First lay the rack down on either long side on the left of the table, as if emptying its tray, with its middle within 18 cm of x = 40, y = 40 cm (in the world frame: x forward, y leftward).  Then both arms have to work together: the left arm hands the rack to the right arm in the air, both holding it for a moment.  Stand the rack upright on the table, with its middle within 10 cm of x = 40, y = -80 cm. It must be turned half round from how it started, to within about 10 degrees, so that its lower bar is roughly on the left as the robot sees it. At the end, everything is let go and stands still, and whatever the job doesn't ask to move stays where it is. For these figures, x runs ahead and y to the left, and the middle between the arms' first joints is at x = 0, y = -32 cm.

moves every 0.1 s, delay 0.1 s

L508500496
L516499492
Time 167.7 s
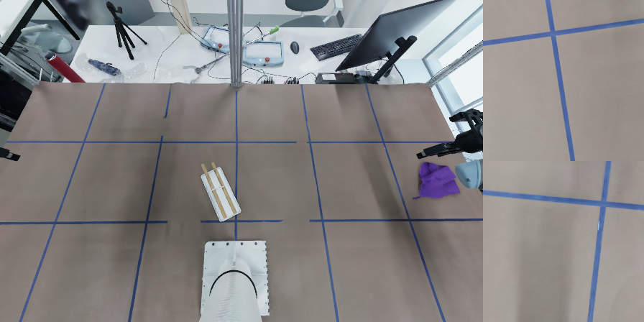C569 R688655317493600502599507512087 L294641312506600499599494486087

L534499484501499499493
L551498476501498498493
L570497467503496495489
L586496460504494492489
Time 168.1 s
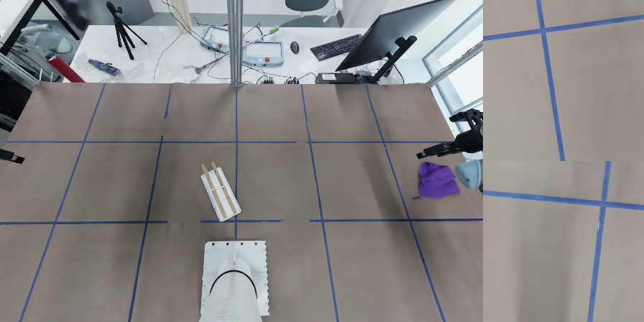C569 R688655317493600502599507512087 L301640308506600500599494487084

L595496456506491489492
L601496454507489486492
L601496454508487485492
L599496455508487484493
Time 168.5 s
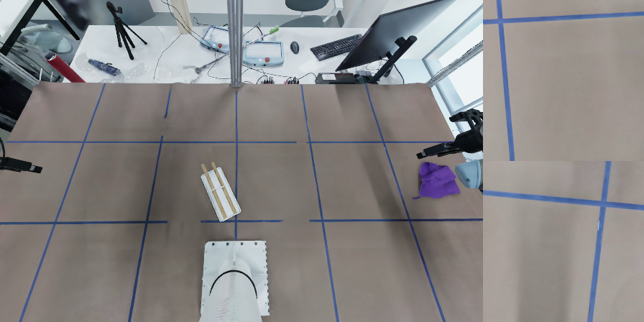C569 R688655317493600502599507512087 L319640300512599504599488492076

L599496455508486483492
L600496456509486482492
L603496456509485481493
L606496456509485481493
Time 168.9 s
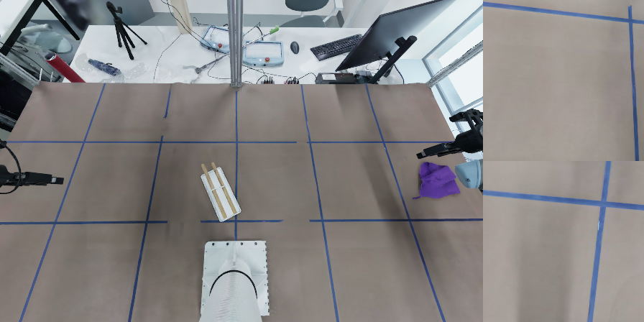C569 R688655317493600502599507512087 L346640288525596515597474503067

L605496458509485481492
L603496460509485481493
L598496463508486481492
L594496466508486482492
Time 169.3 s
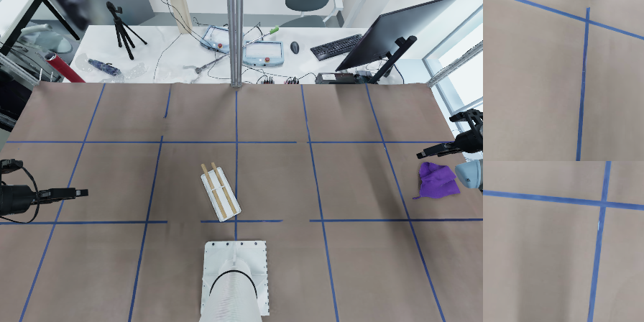C569 R688655317493600502599507512087 L371640278536590526591461511060

L592497468508487482493
L591499469508487483493
L596501470509486482492
L600503469509485481493
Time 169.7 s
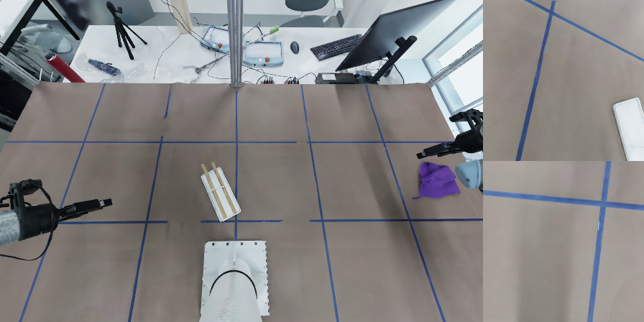C569 R688655317493600502599507512087 L393641270545582536583447517052

L606505471510483480495
L610507472510482479495
L612511476510482479500
L613514479510483479500
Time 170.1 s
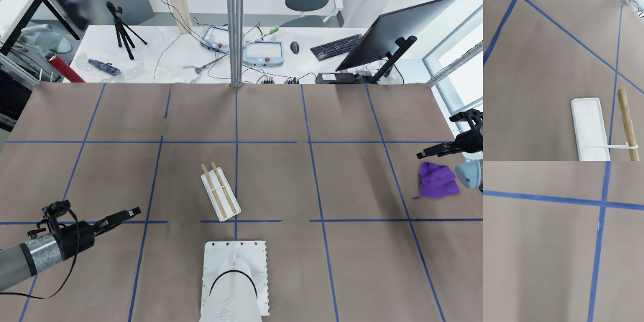C569 R688655317493600502599507512087 L418642264551571549571433522046

L613520488509485482500
L613525496508487485500
L603529508506491489500
L593533518504494493500
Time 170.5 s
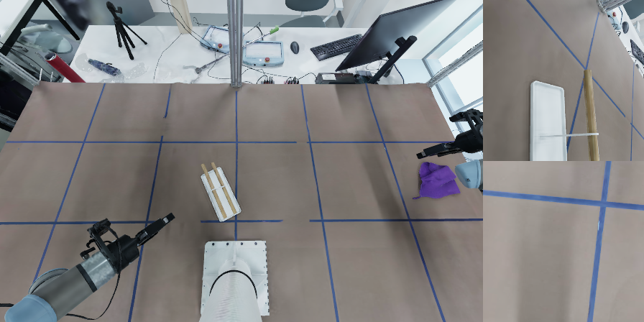C569 R688655317493600502599507512087 L445647260554558560556421525046

L572529524502496496500
L555526526
L535518520
L521512514
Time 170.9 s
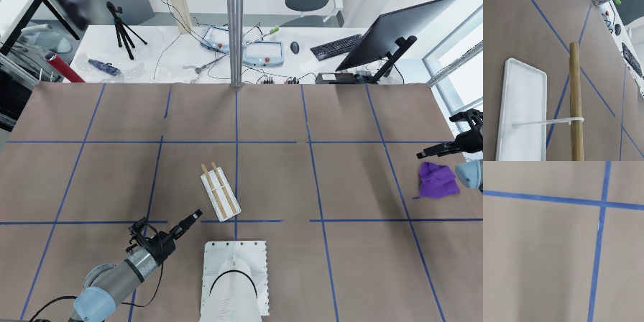C569 R688655317493600502599507512087 L462654264554554564552418525046

L511506508
L505503504
L502501503
L501501502
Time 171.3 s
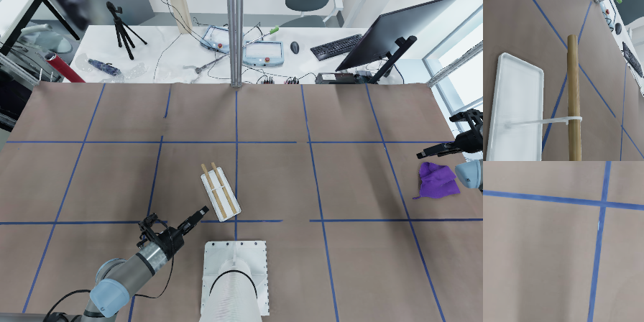C569 R688655317493600502599507512087 L467657267554554564551418526046

hold
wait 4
L504502503
L508505506
L515511512
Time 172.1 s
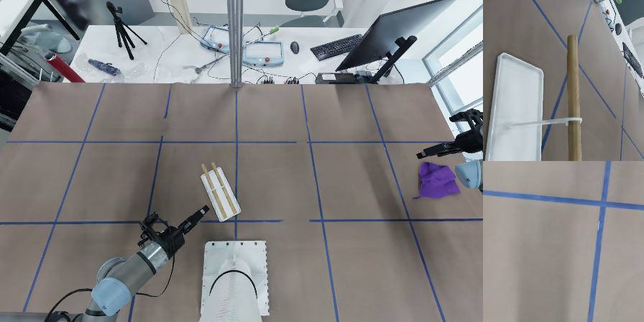C569 R688655317493600502599507512087 L468657268554554564551418526046

L520516518
L524520524
L526523528
L526523528
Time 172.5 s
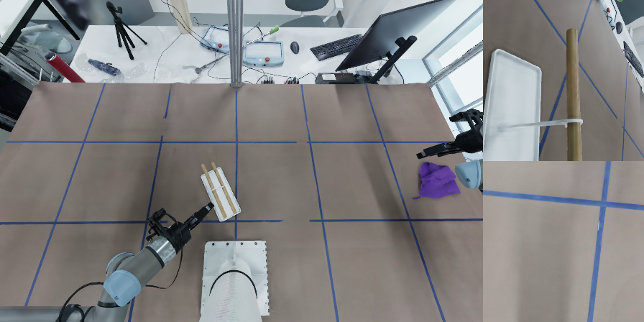C569 R688655317493600502599507512087 L472660272554554564551418526046

L525522527
L521519523
L517516520
L511511514501501500460
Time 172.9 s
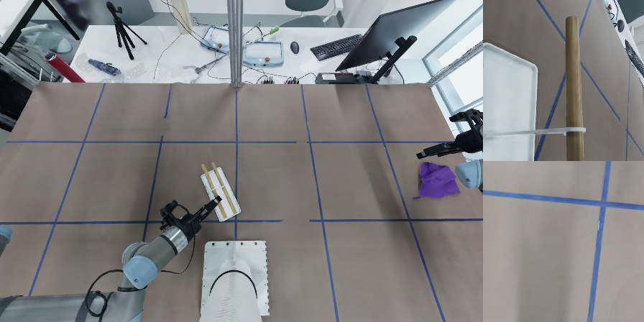C569 R688655317493600502599507512087 L478666278554554564552418526046

L507506508501501500460
L503503504501501500460
L501501501
L500500500500500500470
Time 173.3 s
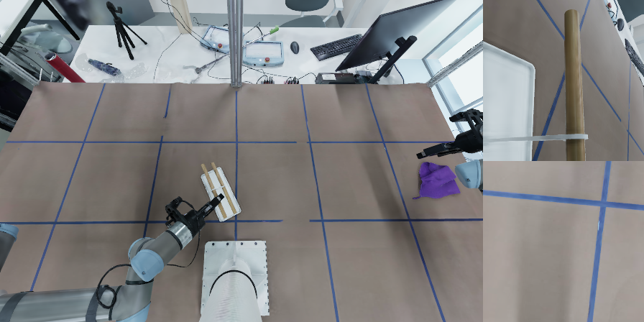C569 R688655317493600502599507512087 L480668280554554564552418525023

L500499500500500500484
L500499500500500500484
L500499500500500500484
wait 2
L497491500
L493483501
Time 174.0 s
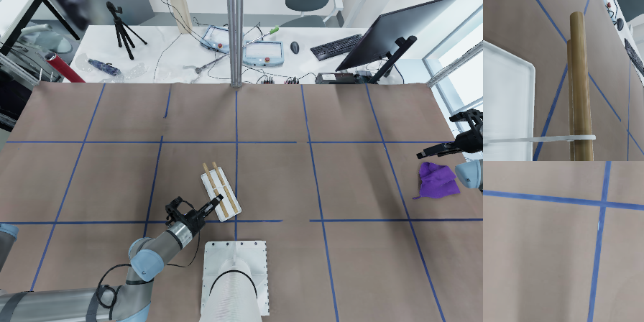C569 R688655317493600502599507512087 L480668280555554564552418525016

L478471503
L463461505
L439458511497501507490
L420458515494503513490
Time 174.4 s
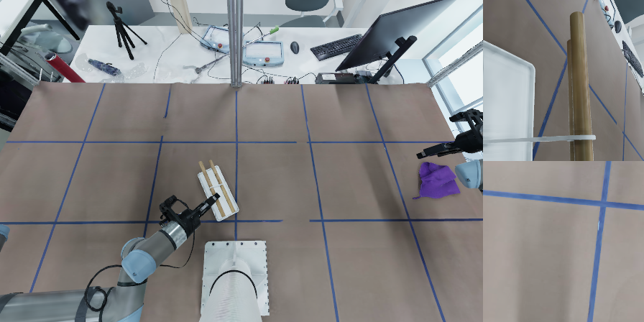C569 R688655317493600502599507512087 L475662281555554564552418525016

L407465520489506524490
L399472522484508534490
L395481522482509542490
L393488522480510547490
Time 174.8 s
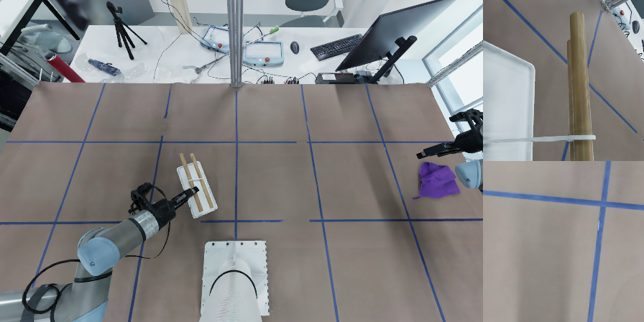C569 R688655317493600502599507512087 L455653286547567557566430527016

L389496520481510550490
L387502519481510552490
L384508517482510553490
L382512515483510553490
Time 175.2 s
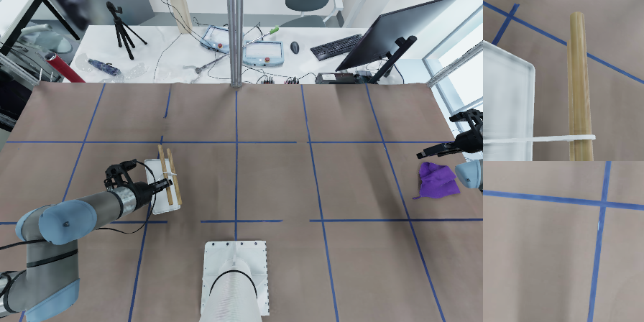C569 R688655317493600502599507512087 L430652292518589543590468528016

L383517513484510553490
L383521512485511554490
L385527510487511554490
L386532509488511555490
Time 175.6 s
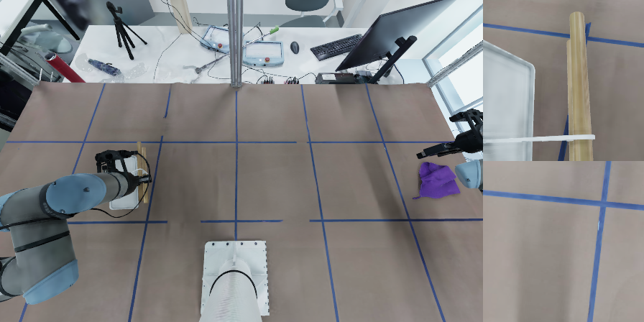C569 R688655317493600502599507512087 L402656295480593531597514521016

L388538508491510551490
L390542507492510548490
L400550505494508537490
L408557505496506528490
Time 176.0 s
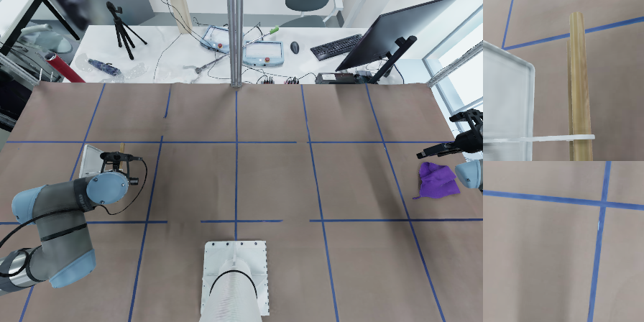C569 R688655317493600502599507512087 L375665298445579527583555510016

L429557503497504518490
L448556502499502510490
L466546501499501505490
L480537500
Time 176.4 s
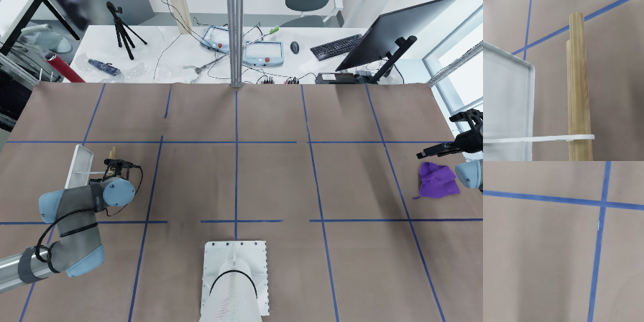C569 R688655317493600502599507512087 L357678299432568528572569506016

L488524500
L494515500
L496509499
L498505499
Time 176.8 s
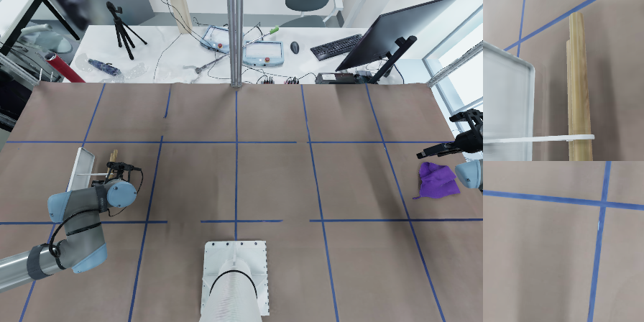C569 R688655317493600502599507512087 L353685299432568528571570505016

L499503499
L499502499
hold
hold
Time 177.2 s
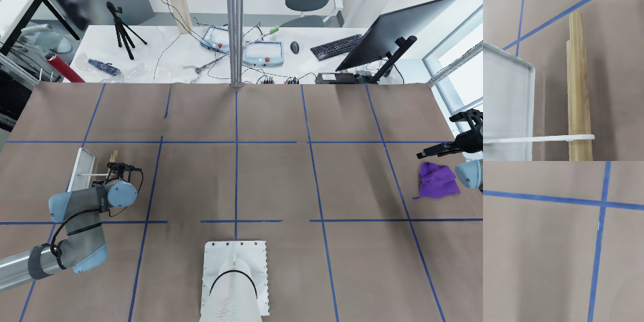C569 R688655317493600502599507512087 L353685299432568528571570505016

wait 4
L500501501
L500502501
L500503501
L500503501
L501503500
L502504500
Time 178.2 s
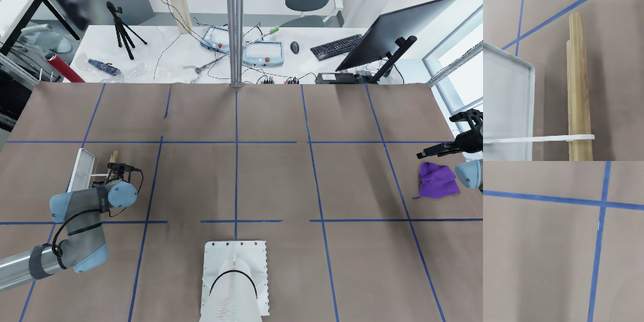C569 R688655317493600502599507512087 L352686299431567528571570505016

L502503500
L502503500
L502503501
L502504501
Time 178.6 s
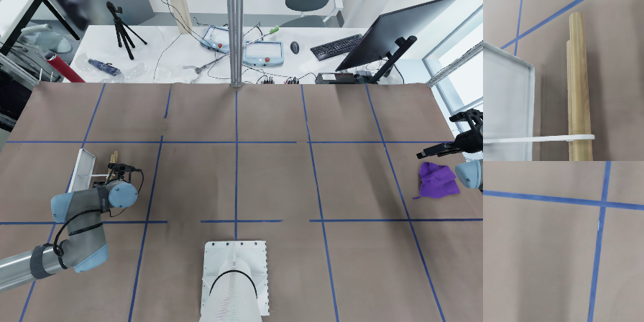C569 R688655317493600502599507512087 L352687299431567528571570505016

L502504501
L502504501
L502504501
L502504500
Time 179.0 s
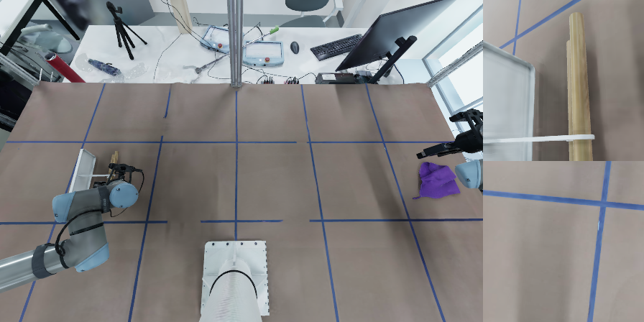C569 R688655317493600502599507512087 L352688299431567528571570505016

L502504500
L501504500
L501504500
L501504501
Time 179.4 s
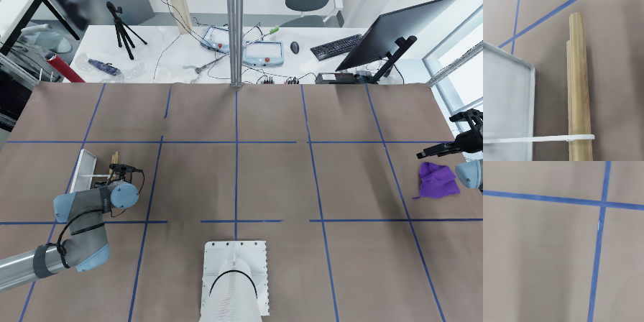C569 R688655317493600502599507512087 L352689299431567528571570505016

L502505501
L502504501
L502504501
L502504500
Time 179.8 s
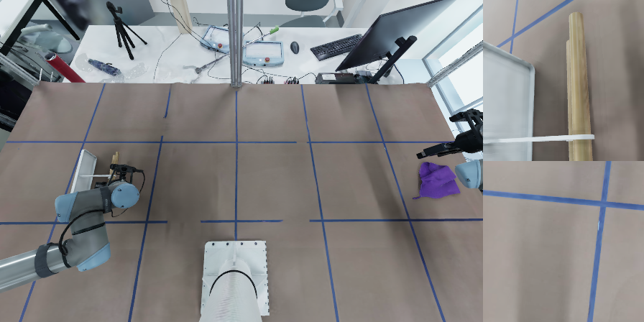C569 R688655317493600502599507512087 L352690299431567528571570505016

L500500500
L500500500
L500499500
L500498499
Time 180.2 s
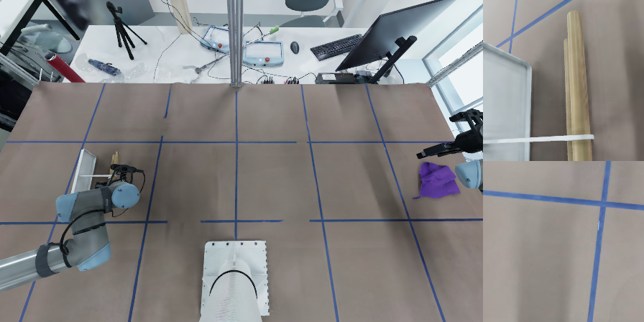C569 R688655317493600502599507512087 L352690299431567528571570505016

L501497499
L501497499
L502497499
L501498500500500500515
L501498500500500500515
L501499500500500500515
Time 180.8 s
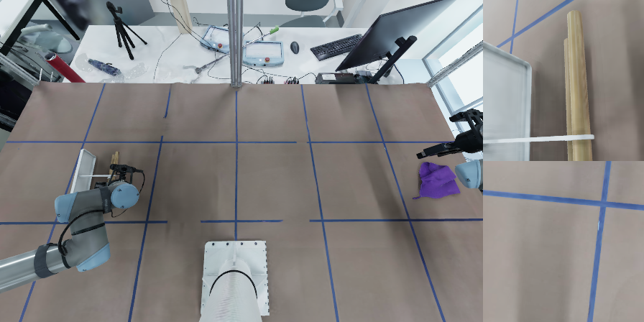C569 R688655317493600502599507512087 L352690299431567528571570505016

L502499500500500500515
L502499500500500500507
hold
L502499500
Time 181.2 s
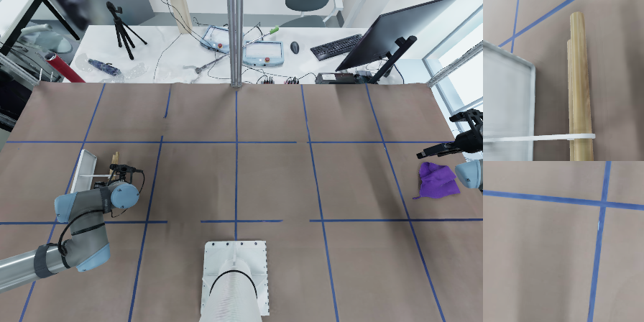C569 R688655317493600502599507512087 L352689299431567528571570505031

hold
hold
hold
hold
